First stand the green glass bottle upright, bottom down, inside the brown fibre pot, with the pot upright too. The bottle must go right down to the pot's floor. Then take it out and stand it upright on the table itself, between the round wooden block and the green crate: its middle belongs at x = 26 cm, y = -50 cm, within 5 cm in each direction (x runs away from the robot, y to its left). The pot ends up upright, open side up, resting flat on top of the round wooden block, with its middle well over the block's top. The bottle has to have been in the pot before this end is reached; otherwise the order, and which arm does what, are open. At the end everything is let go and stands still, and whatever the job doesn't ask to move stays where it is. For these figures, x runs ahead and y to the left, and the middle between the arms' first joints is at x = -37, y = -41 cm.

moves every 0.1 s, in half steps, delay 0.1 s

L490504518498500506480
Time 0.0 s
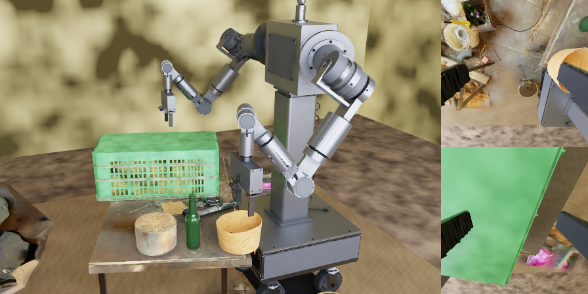C520 R427674829499600499468500595096e476657855 L517672578499600500465500594096e567658593

L481508536496500511480
L471514558494500517494
L462518573493500521500
L456522590490500524500
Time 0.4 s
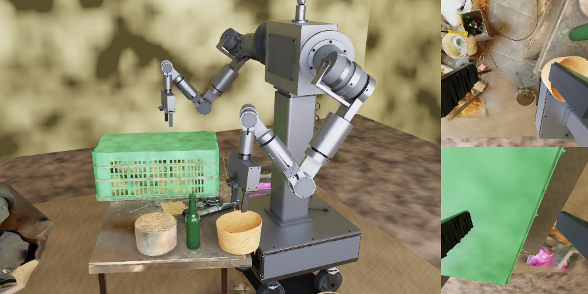C520 R427674829499600499468500595096e476657855 L511674587488599496464500593077e570661599

L449524603488500528500
L450526607490500528500
L450526606490500528500
L450524606488500528500
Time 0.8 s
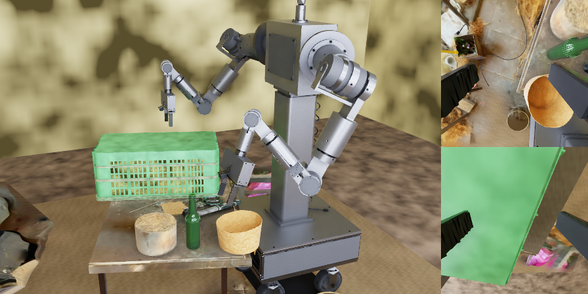C520 R427674829499600499468500595096e476657855 L499679608466593487463500593076e579665612

L450526606488500528500e553512567
L452526606488502528500e552508565
L454526607488500528500
L460522590490500524500
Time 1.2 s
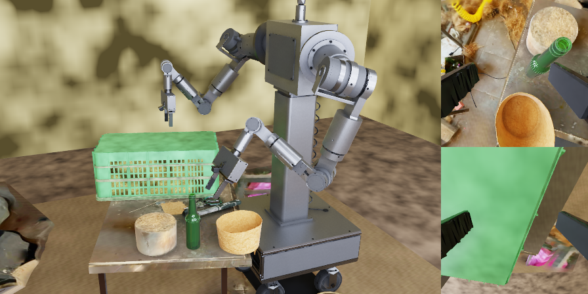C520 R427674829499600499468500595096e476657855 L486684631446581478463500593076e589668625

L468518574492500518500
L475512553495500515500
L483508536497500509500
L492506516
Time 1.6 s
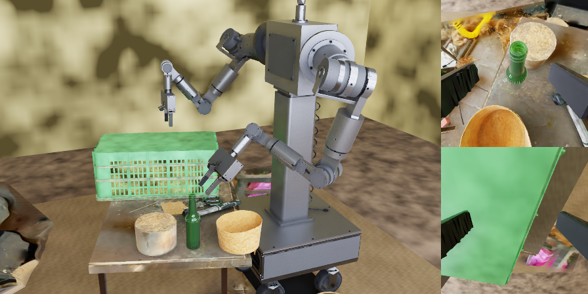C520 R427674829499600499468500595096e476657855 L479687646435571474463500593076e593667630

L499502504
hold
hold
L489510496500500500493
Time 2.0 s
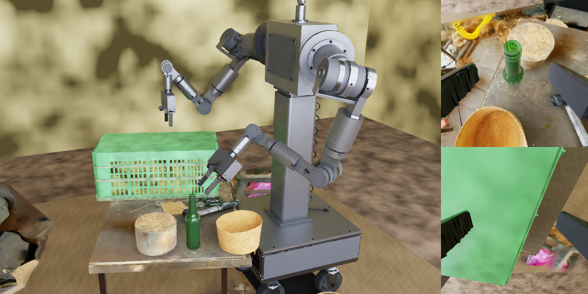C520 R427674829499600499468500595096e476657855 L479688647435571473463501593076e592667631

L477524492500500500493
L465538484
L455550478
L455548478499500502500
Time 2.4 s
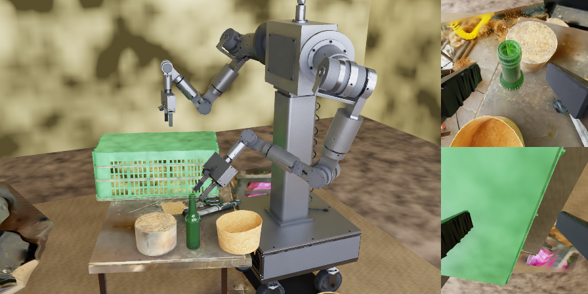C520 R427674829499600499468500595096e476657855 L473695645434571474463500593070e590667629

L460542480
L473530486
L484518490
L493508495
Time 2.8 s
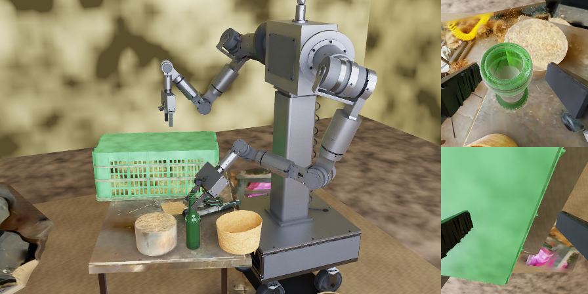C520 R427674829499600499468500595096e476657855 L465702642434570474463500593070e586667626

hold
hold
hold
L500500500500500500460
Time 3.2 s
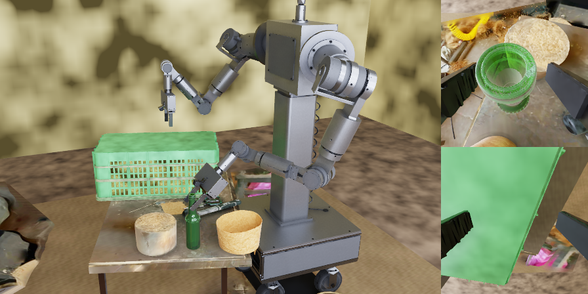C520 R427674829499600499468500595096e476657855 L465703641434570474463500593070e586667626

L500500500500500500460
L500500500500500500460
L500500500500500500465
L500500500500500500466
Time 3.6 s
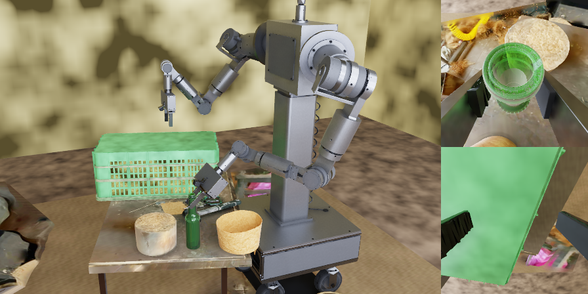C520 R427674829499600499468500595096e476657855 L465703641434570473463500593035e585667626

L500500500500500500466
L500482500
L500464500
L502442501
L506424502
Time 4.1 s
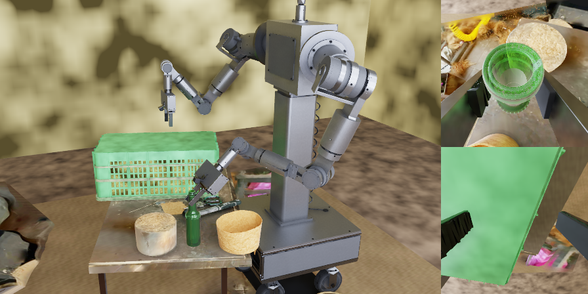C520 R427674829499600499468500595096e476657855 L465698641434570473463500593035e584666627

L517410506
L527400507
L547408512
L565418514
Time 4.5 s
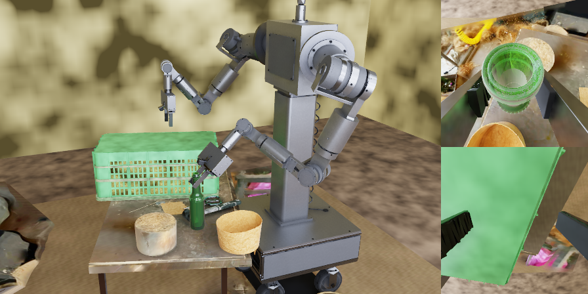C520 R427674829499600499468500595096e476657855 L471678641434570473462501593035e583666630

L583446516
L595464519
L603486521
L603496521
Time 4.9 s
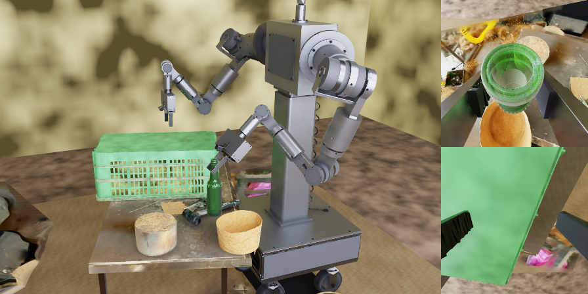C520 R427674829499600499468500595096e476657855 L490666645434570473463500593035e591667635

L590512517
L569520514
L544526509501502498490
L520528503e544498501
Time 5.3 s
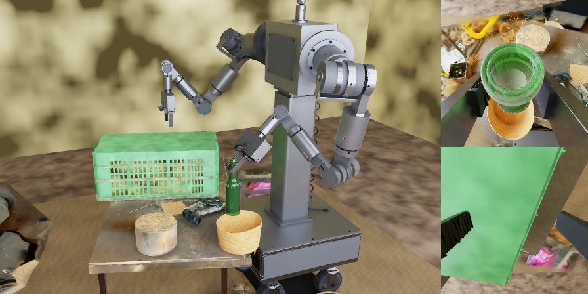C520 R427674829499600499468500595096e476657855 L507669648434570474463500593035e607667634

L508516501e527498507
L504506501
hold
hold
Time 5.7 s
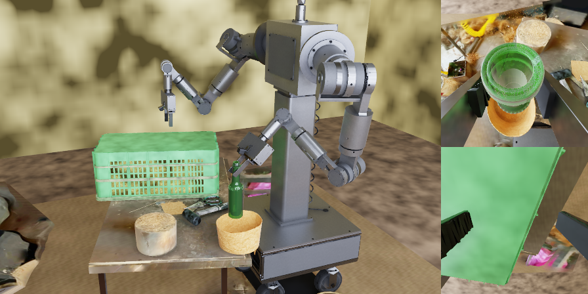C520 R427674829499600499468500595096e476657855 L509672648434571474463500593035e613667634

L500518500
L502538501
L503562499
L503580499
L505584498e535496478
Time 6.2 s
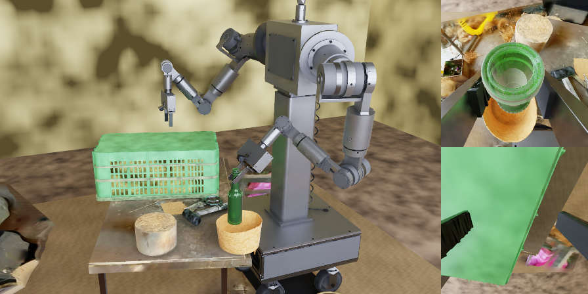C520 R427674829499600499468500595096e476657855 L508682649434570475464499593035e617667629

L503582497e529496485
L503562497
L503544497499498497490
L503530499
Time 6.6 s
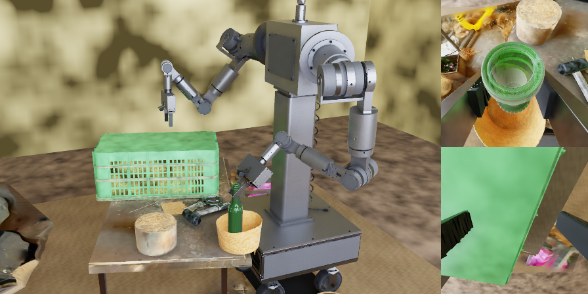C520 R427674829499600499468500595096e476657855 L509697649434571474463500593035e622667625

L500520500
L500514500
L501508498
L501504498
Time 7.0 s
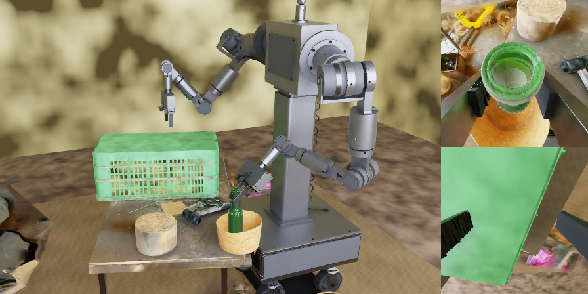C520 R427674829499600499468500595096e476657855 L509701649435571474463500593035e623667624

L500504500
L500502500500500500524
L500500500500500500524
L500500500500500500513
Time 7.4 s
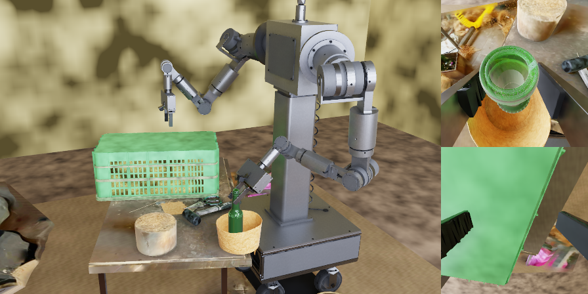C520 R427674829499600499468500595096e476657855 L509702649435571474463500593051e623667624

hold
hold
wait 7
L500500500500500500460
L500500500500500500460
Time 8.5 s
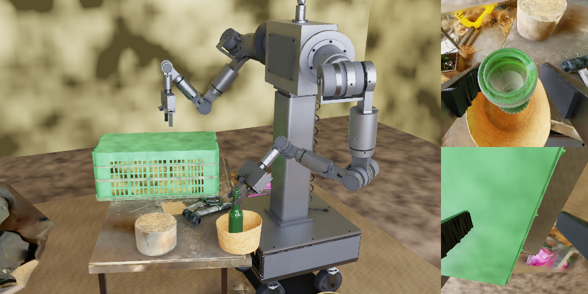C520 R427674829499600499468500595096e476657855 L509702649434571474463500593046e623667624

L500500500500500500467
L500500500500500500467
L500500500500500500467
L500478500
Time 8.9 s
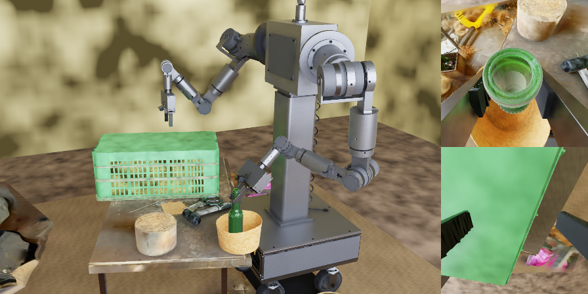C520 R427674829499600499468500595096e476657855 L509702649434571474463500593034e623667624

L500458500
L499432502
L499414502
L492396506
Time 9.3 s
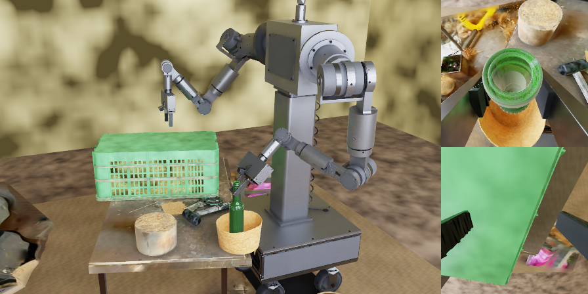C520 R427674829499600499468500595096e476657855 L509691648435571473463501593034e620667628

L487380508501502503490
L451408530501512503490
L414440551502520501490
L400476556500520500490
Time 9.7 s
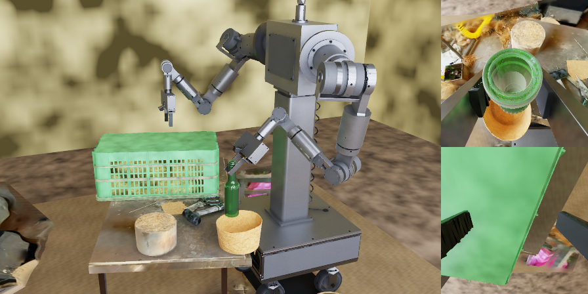C520 R427674829499600499468500595096e476657855 L502670653433571478469500595034e607667638

L392504560499522502490
L393512558499524502490
L394514556500524500490
L393514558500522500490
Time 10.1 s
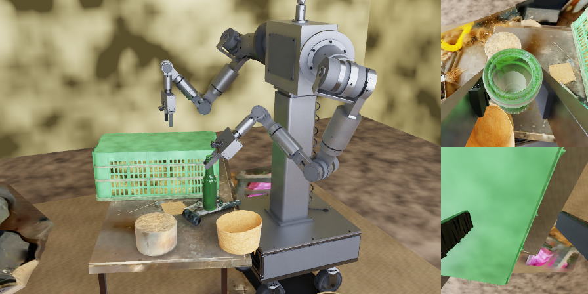C520 R427674829499600499468500595096e476657855 L479671666430571491487500599034e587665640

L393512558499522502490
L395516558497524501490e406474478
L394514556500522500490e404466477
L392512553500522500490
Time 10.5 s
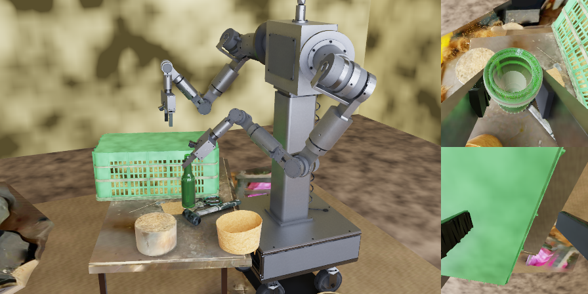C520 R427674829499600499468500595096e476657855 L455675680430571504505500600034e568659638

L393512558499524502490
L395512558499524502490
L395516557498522499490
L396524555498522499490e413430512
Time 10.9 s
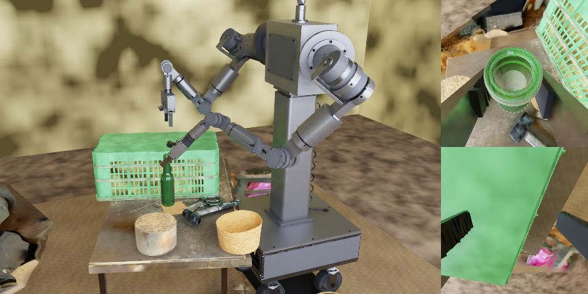C520 R427674829499600499468500595096e476657855 L432679693431571517524500597034e549649639

L401536552499522502490e419422520
L430552531499514502490
L462564517498506499490
L486554510
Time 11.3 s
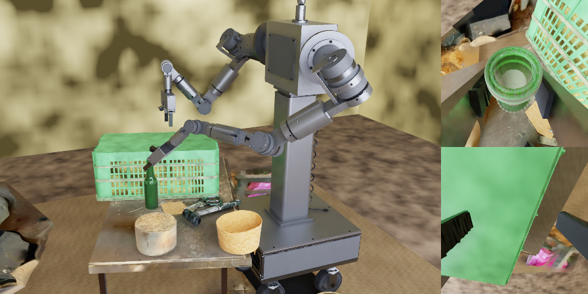C520 R427674829499600499468500595096e476657855 L414690703434570526536500593034e536636644

L495538502
L497520501
hold
Le497500490
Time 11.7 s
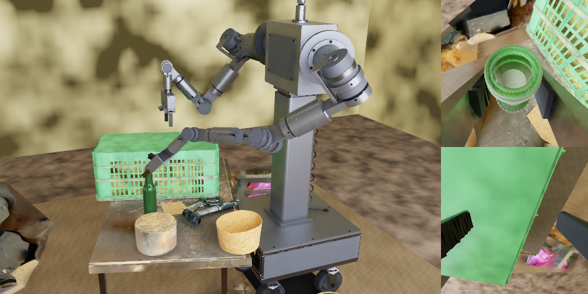C520 R427674829499600499468500595096e476657855 L413697703434571525537501593034e535634648

Le497500490
hold
hold
hold
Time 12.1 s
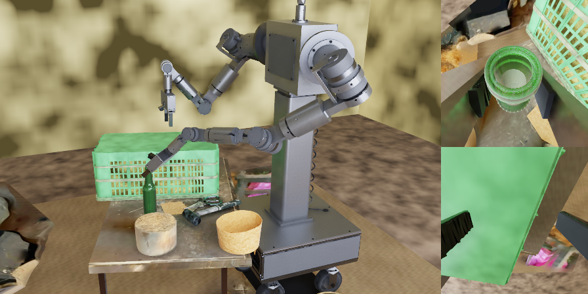C520 R427674829499600499468500595096e476657855 L412696704434571525537501593034e534633647

L501512503502502501490
L501524503
L502526501
L502522501
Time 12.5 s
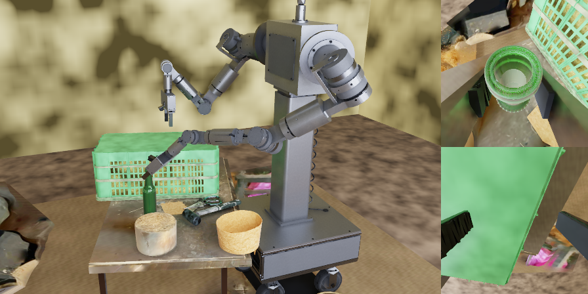C520 R427674829499600499468500595096e476657855 L412699704434570527537500593034e534633647

L502514501
L502508501
L500506500
Le493496491
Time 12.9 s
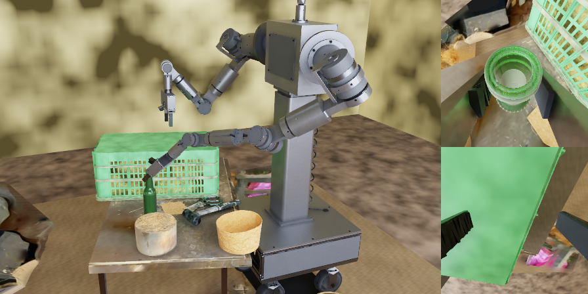C520 R427674829499600499468500595096e476657855 L413702704434570527538500593034e535633649

Le493496489
L499500496
L500500500
hold
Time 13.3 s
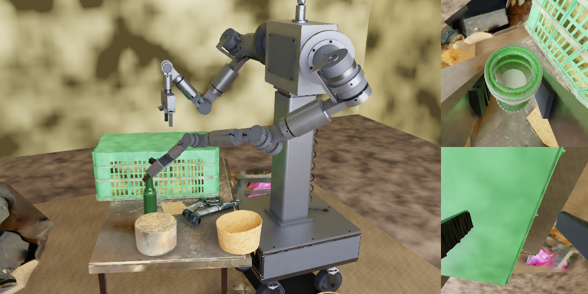C520 R427674829499600499468500595096e476657855 L413702704434570527538500593034e534633648

hold
hold
hold
hold
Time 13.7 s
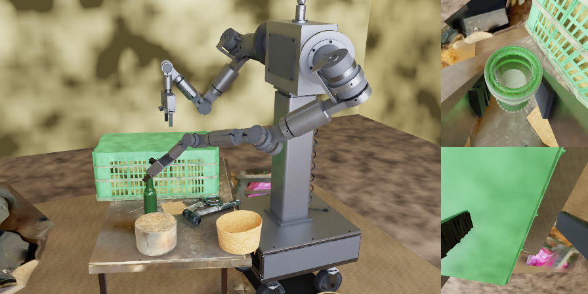C520 R427674829499600499468500595096e476657855 L413703704434570527538500593034e534632648

hold
L500500500500502500533
L500500500500502500533
L498500499500500500520
hold
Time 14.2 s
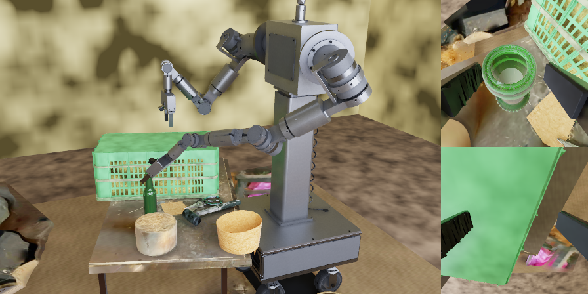C520 R427674829499600499468500595096e476657855 L413702704434570527538500592066e534633647

hold
hold
L515486495
L527470488
L544458477
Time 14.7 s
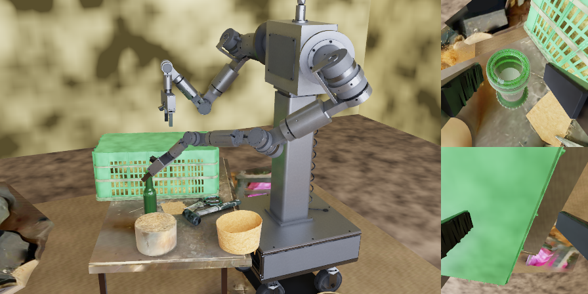C520 R427674829499600499468500595096e476657855 L415700704434570527538500592066e535635643

L556444473
L575446461499494497500
L591450451498490495500
L596480445500482489500
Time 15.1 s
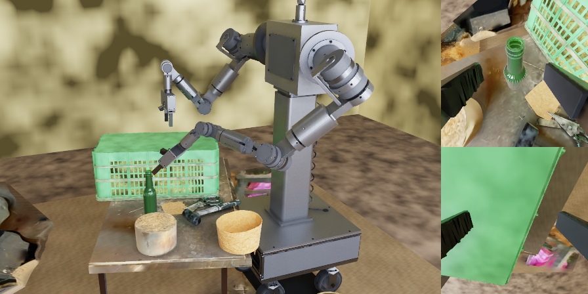C520 R427674829499600499468500595096e476657855 L430688697435572524536501593066e543646630

L600504438499474485500
L603518436499472485500
L601528436502472484500
L601530436502472482500
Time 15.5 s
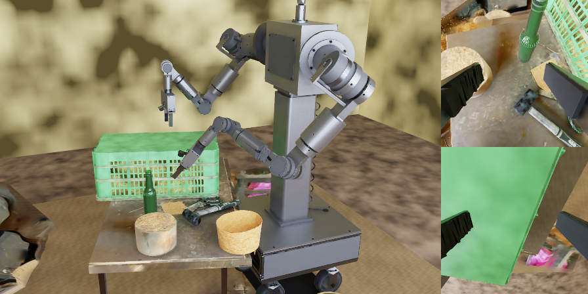C520 R427674829499600499468500595096e476657855 L452688682439579511516499599066e556655625

L598528437502470482500
L600528438502470482500
L600528438504470482500
L599528435506470483500
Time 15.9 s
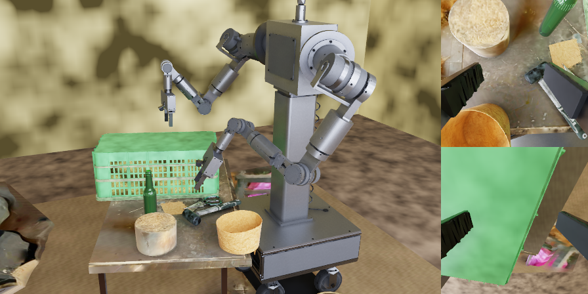C520 R427674829499600499468500595096e476657855 L474694667450587499492497600066e570662623

L601530436506472483500
L600530438508470484500
L600528438508470484500
L601530436507472486500
